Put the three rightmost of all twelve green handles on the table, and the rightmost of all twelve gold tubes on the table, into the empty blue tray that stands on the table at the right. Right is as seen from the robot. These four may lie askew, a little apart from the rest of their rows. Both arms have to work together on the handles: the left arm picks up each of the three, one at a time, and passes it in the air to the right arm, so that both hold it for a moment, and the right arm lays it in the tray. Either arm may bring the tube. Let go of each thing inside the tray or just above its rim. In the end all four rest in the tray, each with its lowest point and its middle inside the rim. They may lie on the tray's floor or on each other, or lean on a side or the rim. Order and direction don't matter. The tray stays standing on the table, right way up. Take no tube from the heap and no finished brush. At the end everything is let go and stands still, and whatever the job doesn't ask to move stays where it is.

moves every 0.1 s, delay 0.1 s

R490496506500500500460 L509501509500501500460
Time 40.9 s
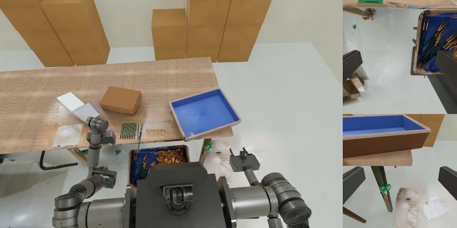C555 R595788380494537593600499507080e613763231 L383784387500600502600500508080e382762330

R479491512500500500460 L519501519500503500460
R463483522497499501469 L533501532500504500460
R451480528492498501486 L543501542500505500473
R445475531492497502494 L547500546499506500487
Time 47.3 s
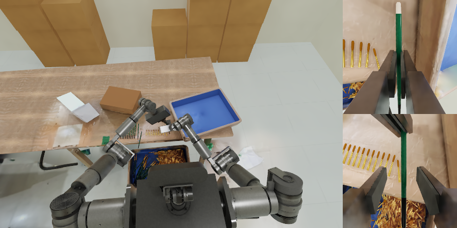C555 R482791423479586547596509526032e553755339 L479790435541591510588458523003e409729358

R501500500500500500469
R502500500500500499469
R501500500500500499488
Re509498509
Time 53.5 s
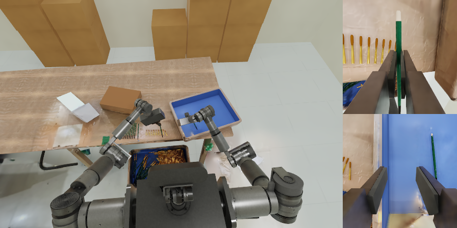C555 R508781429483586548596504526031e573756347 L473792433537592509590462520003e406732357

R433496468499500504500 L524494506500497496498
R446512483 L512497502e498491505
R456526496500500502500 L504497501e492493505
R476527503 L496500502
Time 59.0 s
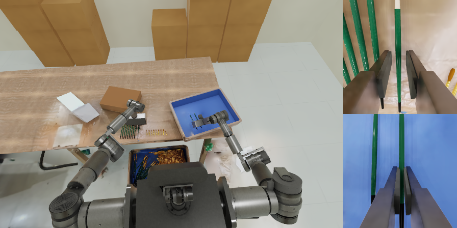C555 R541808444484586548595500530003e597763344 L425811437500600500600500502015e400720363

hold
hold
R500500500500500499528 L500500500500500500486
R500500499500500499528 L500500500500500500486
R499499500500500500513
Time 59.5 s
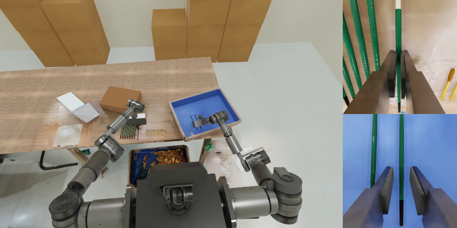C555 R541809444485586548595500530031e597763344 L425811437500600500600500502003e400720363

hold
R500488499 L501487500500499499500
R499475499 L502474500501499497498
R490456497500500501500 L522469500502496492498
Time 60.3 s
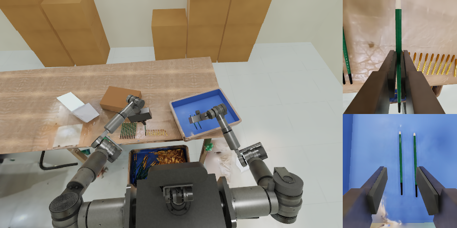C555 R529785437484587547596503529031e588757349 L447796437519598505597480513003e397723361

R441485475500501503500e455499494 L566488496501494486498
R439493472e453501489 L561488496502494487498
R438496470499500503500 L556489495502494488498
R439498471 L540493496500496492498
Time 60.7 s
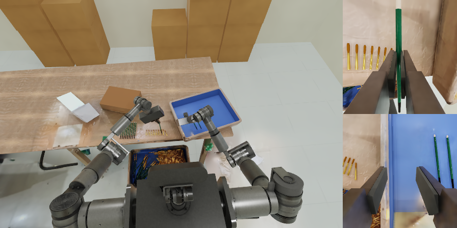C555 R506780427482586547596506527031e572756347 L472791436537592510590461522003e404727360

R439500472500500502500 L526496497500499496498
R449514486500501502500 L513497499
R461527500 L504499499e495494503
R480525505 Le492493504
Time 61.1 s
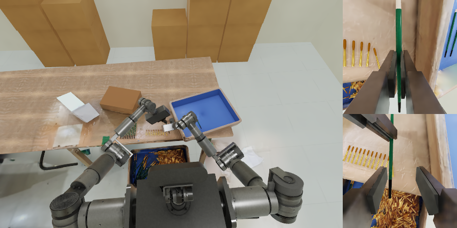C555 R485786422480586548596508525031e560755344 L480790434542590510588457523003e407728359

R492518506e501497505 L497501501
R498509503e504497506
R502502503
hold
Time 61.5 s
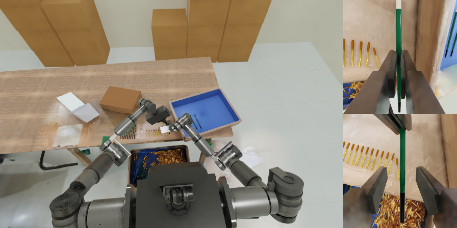C555 R483792422480586547596508526031e559754344 L479790435541591511588458523003e406727360

hold
hold
R500499500500500500470
R500499500500500501470
R500500500500500500489
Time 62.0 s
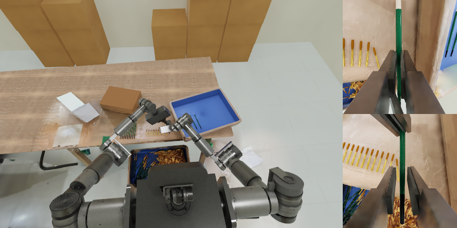C555 R483791423480586547596509525003e559754344 L479790435541591510588458523003e406727360

hold
hold
Re504498504
Re504498504
hold
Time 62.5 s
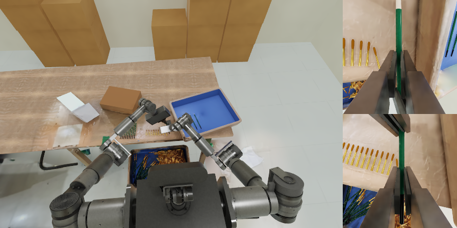C555 R483791423480586547596508525003e559754345 L480790435541591510588458523003e406727360

hold
hold
L499500500500500500515
L499500500500500500515
L498496500500500500505
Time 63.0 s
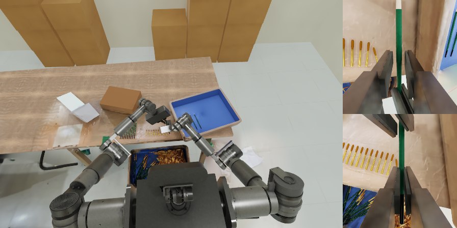C555 R483791423480586547596508525003e560754345 L479790435541591511588458523017e405727360

R500499500 L497492499
R512492501 L493490496500499502500e486495503
R523484503 L489489492500499503500e483496503
R543484511500500499498e531502511 L487498489501498509500
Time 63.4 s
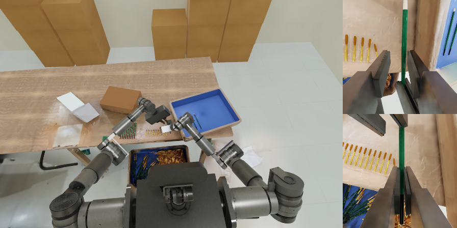C555 R487788423480586547596508526003e564754347 L477786433539592510588460524017e403726360

R558485517500499498498e540503512 L490508485502496513500
R566491524501499498498 L497514483502497513500
R566497526501500498498 L500517484501497513500
R567501527501500497498 L506517487501497513500
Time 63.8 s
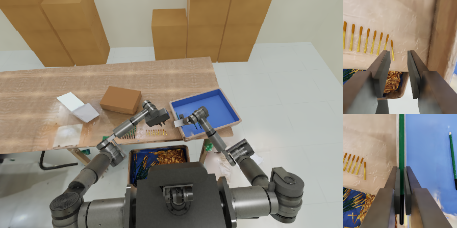C555 R511784432481586547596505528003e579755350 L474790427520597515593477529017e405727360

R567501526501499497498 L511517489501497513500e539506492
R565510525e534506496 L512518491501497513500e546505490
R562519524501500498498e530508492 L515519491500497512500
R549529516500500498498 L511517494500498509500
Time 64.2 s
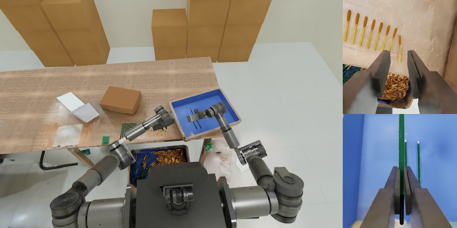C555 R536787442483586548595501531003e593757350 L477798424499599516594495534017e418728357

R538532512 L507513497500499505500
R524526507 L503510498e514506493
R514519503 L502507499e509509493
R507510501 L503505498
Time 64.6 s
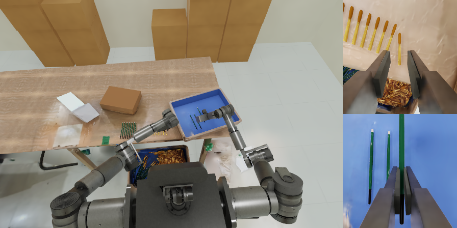C555 R548797447484586548595500531003e600759347 L479802424494598517594500535017e426727356

R502504499 L501502499
hold
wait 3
R500507500 L500510499500501500500
R500514500 L501520498500502500500
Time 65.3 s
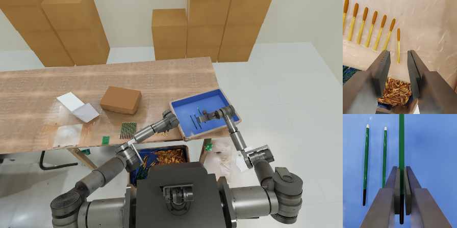C555 R548798447484586548595500530003e601760346 L479804423494598516594500535017e427728355

R500517499 L501517498
R501517499 L500510499
R500515499 L500506500
R500513499 L500506499
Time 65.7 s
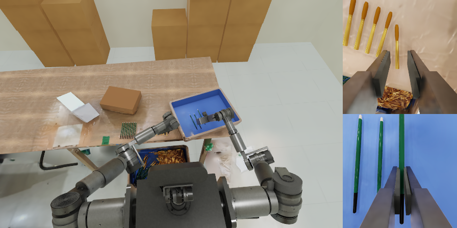C555 R549805447484586548595501530003e601761345 L479809423494599516594500534017e428730354

R500510499 L500505499
R500507499 L500505499
R500504500 L500503500
R500502500
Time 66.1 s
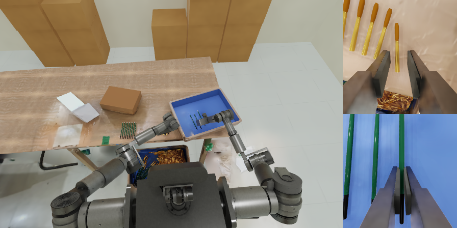C555 R549808447484586548595501530003e601762344 L479811423494598516594500534017e428730354

hold
hold
hold
R499500500500499499528 L500500500500500500483
R500500499500500499528 L500499500500500500483
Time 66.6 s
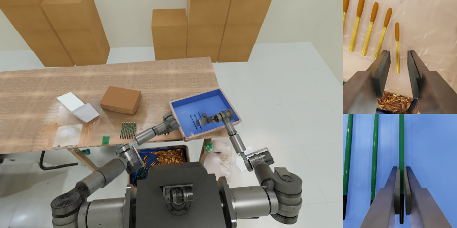C555 R549808447484586548595500531017e601762344 L479811423494598516594500533002e428730354

R500486500500500500513
R499474500
R510458503 L500488500501503500500
R520448504 L500475500502505499499
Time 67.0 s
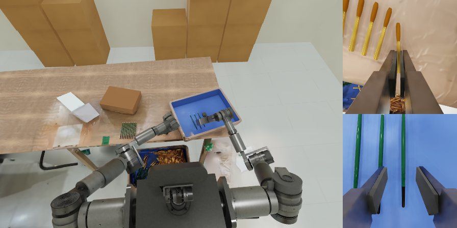C555 R550800445484587546595500531031e603760346 L480809423495598517595500532002e426731354

R541457508 L501464502506514498499
R556473510 L501457502510522497499e468520498
R562481508 L509458503511524496499e476517497
R558484508 L519464501509524495499
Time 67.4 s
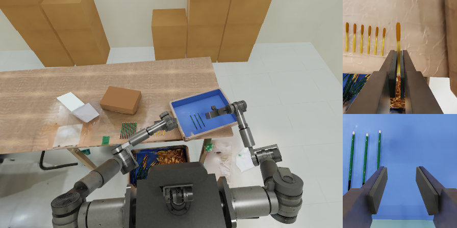C555 R569786448484587547595500532031e612755349 L482792424505596529600494504002e418734354

R542489506e516496498 L531474503510524496499
R527493504e507498499 L540483505510524496499
R512497501 L543492504510524497499e512505494
R505499500 L544496504510524497499e515507492
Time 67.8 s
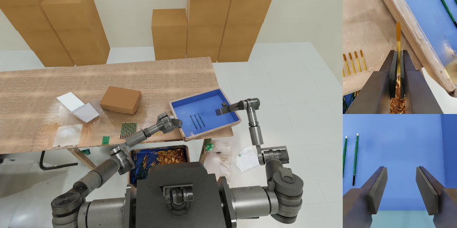C555 R581782451484586548595500531031e618754348 L497783426522590539593492465002e416736354

L548504501508524496499
L546505503509524496499
L540515503510524497499
L537523502510524497499e513509490
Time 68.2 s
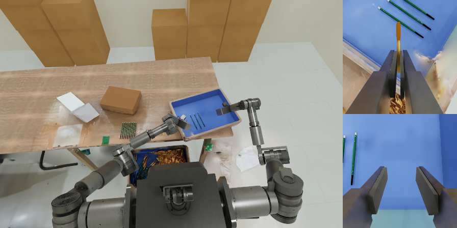C555 R581782451484586548595500531031e618753348 L517786428542582539573495432002e421737352

L524533500508521497499e509515488
L516538497506519496499
L504531499503510498499
L498521501
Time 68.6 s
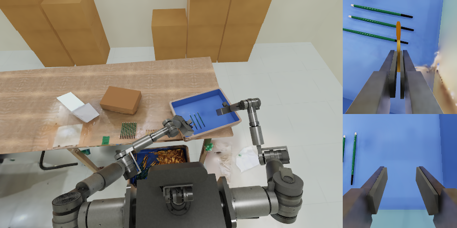C555 R581782451484586548595500531031e618753348 L525799428555576534552500415002e423741349

L500510500e507505494
L500503499e506503496
L502500498
hold
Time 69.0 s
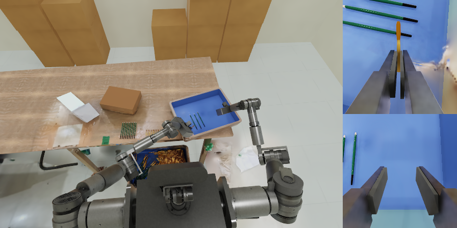C555 R581782451484586548595500531031e618753348 L525802428555576534553500415002e424742347

hold
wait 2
L500500500500500501517
L499500500500500501517
L497490498500500500506
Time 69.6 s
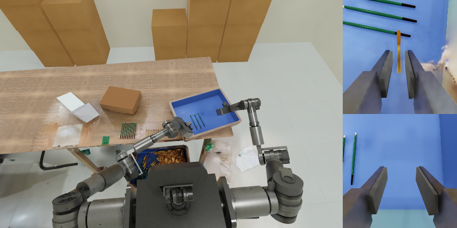C555 R581782451484586548595500531031e618753348 L525802428555577534552500415019e423742348

L494482497
L489469494
L484457492
L483458492
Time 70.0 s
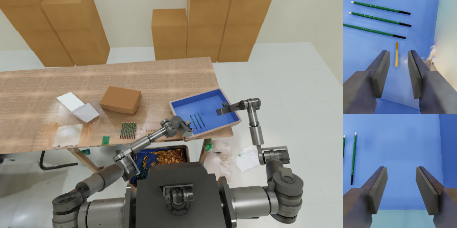C555 R581782451484586548595500531031e618753348 L521790425555577533553500415019e419743348

L482463493e486503501
L487474495e492503500
L493482496
L496492498
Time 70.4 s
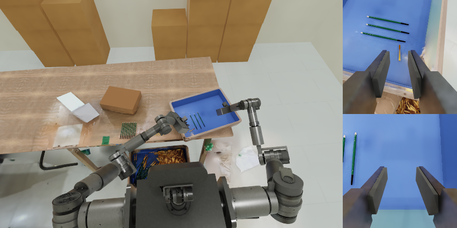C555 R581782451484586548595500531031e618753348 L516778422555576534553500415019e414743349

L499498500
hold
hold
hold
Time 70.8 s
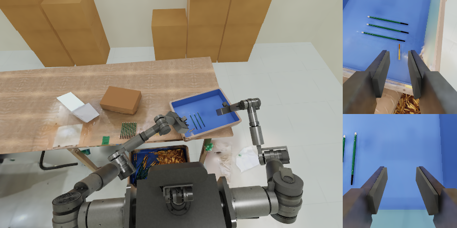C555 R581782451484586548595500531031e618753348 L516777422555576534552500415019e413743349

hold
hold
hold
hold
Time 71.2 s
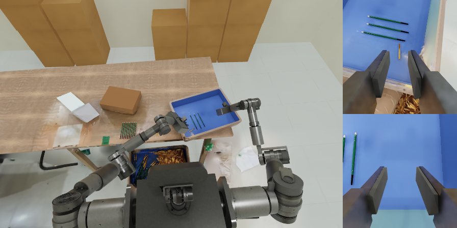C555 R581782451484586548595500531031e618753348 L516777422555576534553500415019e413743349

hold
hold
hold
hold
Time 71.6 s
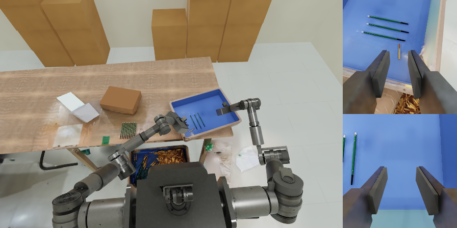C555 R581782451484586548595500531031e618753348 L516777422555576534553500415019e413743349

hold
hold
hold
hold
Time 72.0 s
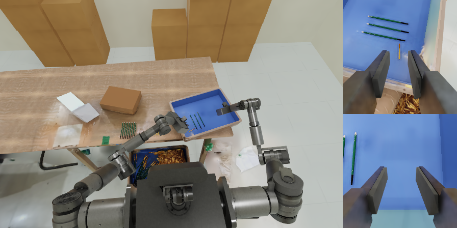C555 R581782451484586548595500531031e618753348 L516777422555576534553500415019e413743349

done
